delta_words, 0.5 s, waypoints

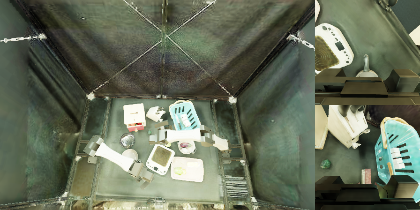R 91 1167 316, 19 79 59, 92 -35 17, 49. L -141 1146 112, -2 100 1, -76 -1 -65, 46. Camera 1235, 0 90 43, 100 0 0

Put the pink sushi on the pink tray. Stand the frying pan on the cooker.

R right 9 down 23 away 18 tipnear 1 tipright 2 open 9 L left 5 down 18 away 2 tipaway 1 ccw 1 tipleft 2 open 1
